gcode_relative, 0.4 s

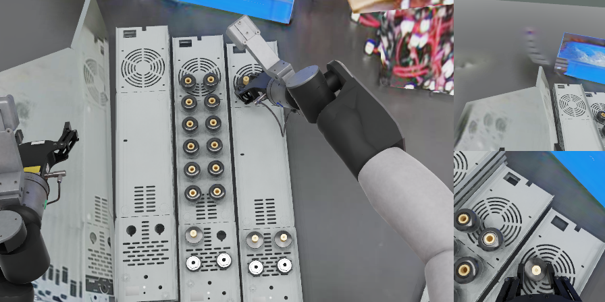R 632 53 30, 42 39 -82, 67 -74 0, 31. L 438 376 205, 79 15 -59, 20 -98 1, 70. Camera 114 60 1097, 33 2 -94, 7 -100 0

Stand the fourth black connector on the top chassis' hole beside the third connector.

T1 G91 G1 X-21.9 Y-2.7 Z28.4 A0.1 B0.2 C1.8 S20.0
